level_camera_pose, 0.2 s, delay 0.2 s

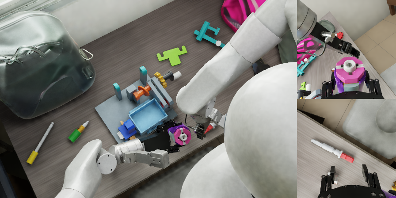R 185 1135 295, 26 96 0, -45 12 -88, 57. L 93 1116 261, 88 31 36, 18 50 -85, 60. Camera 1220, 0 95 32, 100 0 0
R546784324526596500455512412057 L523779315588531536518550415060

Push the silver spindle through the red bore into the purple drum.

L522777317589533533509557418019
